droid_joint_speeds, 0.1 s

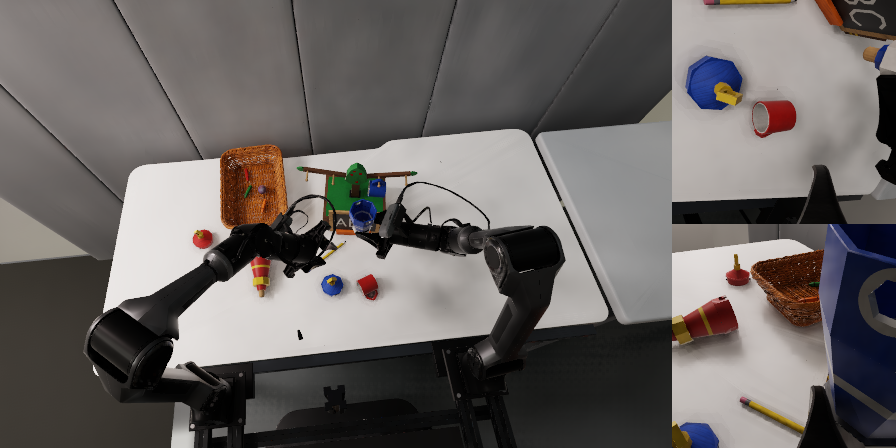R joints 7 108 -38 -65 -55 23, 343 -75 150, 43 83 -34, 89 -46 0, 43. L joints -35 84 -56 -31 37 -48, 256 25 207, 18 -58 -79, 50 -64 58, 39. Camera -80 21 982, 47 -3 -88, -9 -100 -1

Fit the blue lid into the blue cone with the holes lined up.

[-0.05, -0.01, 0.04, 0.08, -0.02, -0.10, 0.70, -0.01, 0.19, 0.18, -0.19, -0.25, 1.76, 0.61]
